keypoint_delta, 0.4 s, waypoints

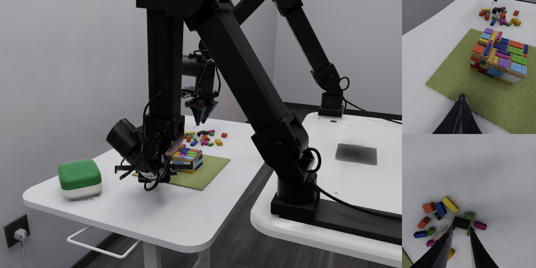R 0 362 1128, -10 99 8, 59 -1 81, 25. L -105 388 797, -1 56 83, 100 -1 2, 0. Camera 409, 0 34 94, 100 0 0

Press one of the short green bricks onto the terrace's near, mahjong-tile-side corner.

R490508525515502494514503484 L501502500500500499500500499
